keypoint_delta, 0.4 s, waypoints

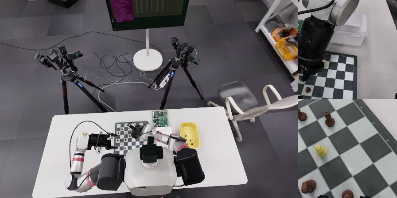R -147 1441 438, -51 81 28, 49 1 87, 30. L -259 1205 290, 85 53 6, 16 -15 -98, 86. Camera 1497, -1 88 48, 100 1 0

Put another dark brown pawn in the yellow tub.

R495508505516500525487500473
